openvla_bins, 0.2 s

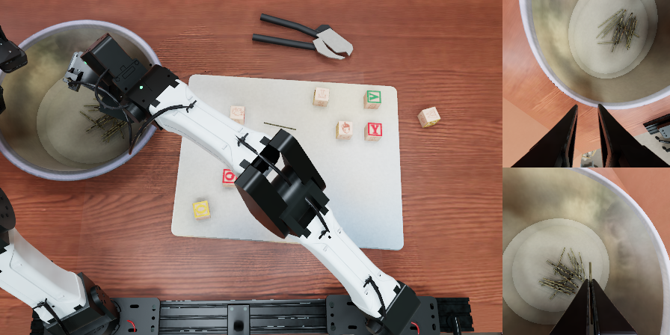R -267 -152 849, -50 -18 85, 37 -93 2, 4. L -442 -109 736, -4 22 97, 76 64 -11, 27. Camera 856, 1 -31 -95

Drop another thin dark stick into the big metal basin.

121 130 135 132 125 126 5 125 129 127 128 127 126 69
